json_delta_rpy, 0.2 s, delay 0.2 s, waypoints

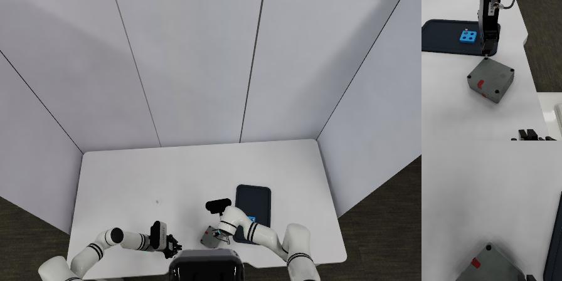R 289 -66 72, 12 2 -99, 17 -99 0, 6. L 232 118 83, 3 -62 -79, -100 -4 0, 6. Camera -9 -13 1401, 49 -1 -87, -3 -100 0

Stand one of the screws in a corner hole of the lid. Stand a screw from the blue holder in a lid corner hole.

{"right": {"position": {"x": 0.1, "y": -0.1, "z": -1.3}, "rotation": {"roll": 0.3, "pitch": 0.0, "yaw": 0.1}, "grip": 0.00}, "left": {"position": {"x": -0.1, "y": 0.1, "z": 0.2}, "rotation": {"roll": 0.0, "pitch": -0.1, "yaw": -0.2}, "grip": 0.00}}
